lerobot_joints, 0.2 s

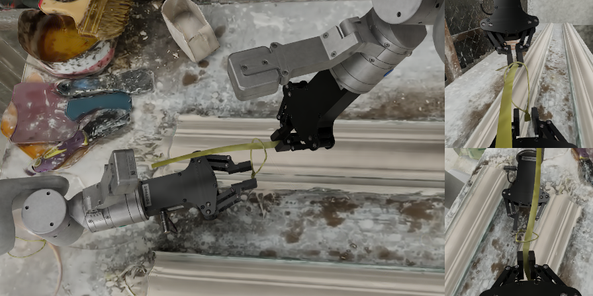R joints 98 42 -128 -74 54 -18 67, 407 -143 169, -28 58 -77, 90 43 0, 7. L joints -54 32 111 -80 -58 -36 -7, 378 -86 107, 29 -95 -10, -96 -29 0, 17. Camera 150 -231 866, 32 22 -92, 9 -98 -20
{"right_j1.pos": 98.2, "right_j2.pos": 41.8, "right_j3.pos": -127.7, "right_j4.pos": -74.3, "right_j5.pos": 53.6, "right_j6.pos": -17.8, "right_j7.pos": 67.0, "right_grip.pos": 11, "left_j1.pos": -53.7, "left_j2.pos": 31.5, "left_j3.pos": 111.0, "left_j4.pos": -80.0, "left_j5.pos": -57.6, "left_j6.pos": -35.7, "left_j7.pos": -6.6, "left_grip.pos": 25}

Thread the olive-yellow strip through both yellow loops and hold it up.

{"right_j1.pos": 98.2, "right_j2.pos": 41.8, "right_j3.pos": -127.7, "right_j4.pos": -74.3, "right_j5.pos": 53.6, "right_j6.pos": -17.8, "right_j7.pos": 67.0, "right_grip.pos": 4, "left_j1.pos": -53.6, "left_j2.pos": 31.7, "left_j3.pos": 111.1, "left_j4.pos": -80.0, "left_j5.pos": -57.5, "left_j6.pos": -36.0, "left_j7.pos": -6.7, "left_grip.pos": 39}
